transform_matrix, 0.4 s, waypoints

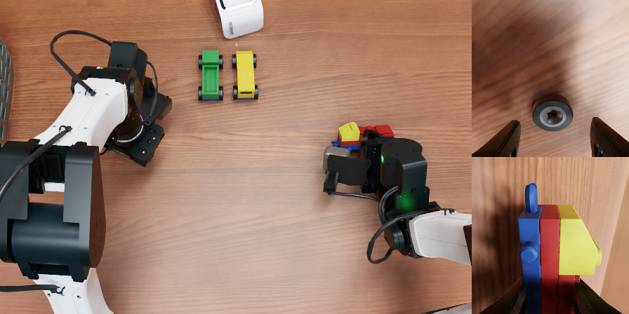R 354 -210 42, 81 1 -59, 59 3 81, 29. L 350 211 30, -2 0 -100, -47 -88 0, 44. Camera 24 60 916, 33 -3 -94, -4 -100 2
right matrix: -0.021 0.590 0.807 0.354 1.000 0.026 0.006 -0.210 -0.018 0.807 -0.590 0.042; gripper: 0.029
left matrix: 0.881 -0.473 -0.016 0.350 -0.474 -0.881 0.003 0.211 -0.015 0.005 -1.000 0.030; gripper: 0.044

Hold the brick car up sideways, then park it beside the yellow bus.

right matrix: -0.002 0.620 0.784 0.353 1.000 0.009 -0.005 -0.212 -0.010 0.784 -0.620 0.033; gripper: 0.000
left matrix: 0.883 -0.469 -0.013 0.351 -0.469 -0.883 -0.003 0.211 -0.010 0.009 -1.000 0.029
